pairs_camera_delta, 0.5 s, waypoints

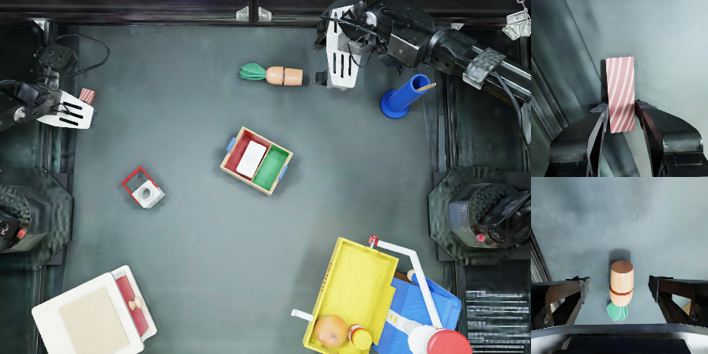R 101 -223 783, -29 9 95, -6 99 -11, 60. L -392 -137 831, 5 -15 99, 95 30 0, 25. Camera 835, 4 -11 -99

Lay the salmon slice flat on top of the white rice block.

R: position x=+0 y=+0 z=+0 grip=+1 | L: position x=+17 y=-1 z=-128 rotation rx=-1.3 ry=-0.8 rz=-0.2 grip=-11
